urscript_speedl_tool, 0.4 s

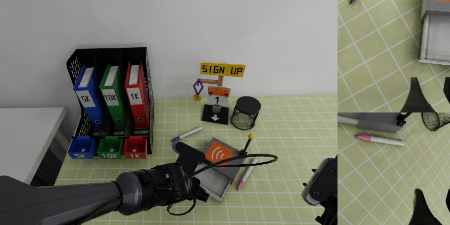R 305 429 171, -4 76 64, 59 -51 63, 32. L 20 530 212, 16 92 37, 86 5 -51, 32. Camera 591, -3 74 67, 100 5 0

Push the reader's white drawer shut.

speedl(in_tool([0.000, 0.000, 0.000, 0.00, 0.00, 0.00]), a=5) # right
rq_move(177) # right
speedl(in_tool([-0.020, 0.069, 0.070, -0.12, 0.04, 0.10]), a=5) # left
rq_move(175) # left
